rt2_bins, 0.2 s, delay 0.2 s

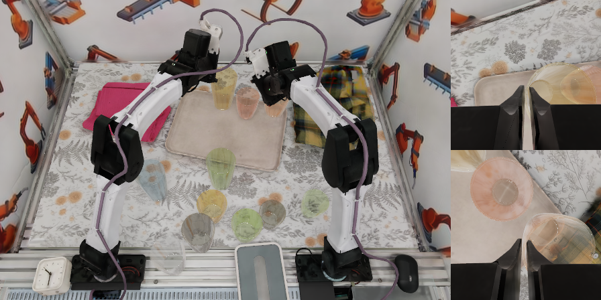R 487 -141 136, 54 25 -80, 57 -81 13, 5. L 556 26 183, 78 -31 -55, -34 -94 4, 6. Camera -166 -4 960, 49 -1 -87, 0 -100 1

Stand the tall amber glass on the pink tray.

0 127 128 123 127 128 128 255 128 128 123 128 129 128 255
